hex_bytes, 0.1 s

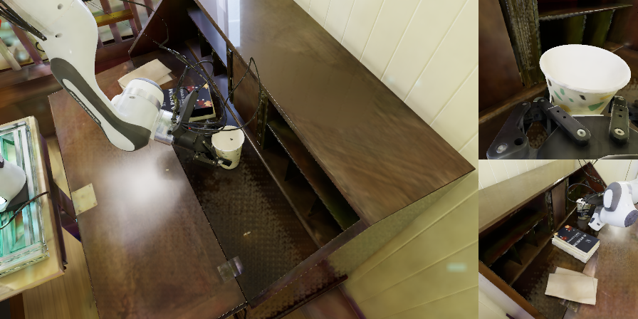R -19 740 512, 92 35 -18, -19 1 -98, 75. Camera 778, 0 84 55, 100 0 0

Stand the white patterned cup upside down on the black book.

8037FB7FD80080080025B
